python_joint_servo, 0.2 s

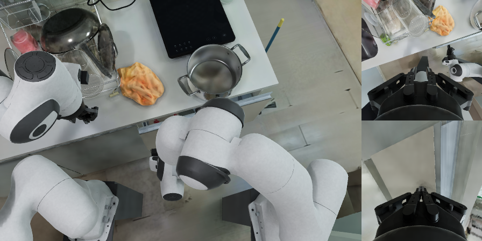R joints 63 53 7 -126 -116 118 42, 295 63 -123, 84 8 -53, 53 3 85, 1. L joints -37 -71 19 -164 22 91 -77, 216 309 315, 0 8 -100, 0 -100 -8, 30. Camera -25 7 1126, 29 1 -96, 4 -100 0
right.servo_j([1.104, 0.924, 0.121, -2.199, -2.023, 2.058, 0.734])
right.gripper.move(0.001)
left.servo_j([-0.637, -1.238, 0.332, -2.863, 0.386, 1.591, -1.339])
left.gripper.move(0.030)

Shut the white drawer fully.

right.servo_j([1.068, 0.927, 0.095, -2.148, -2.053, 2.116, 0.674])
right.gripper.move(0.000)
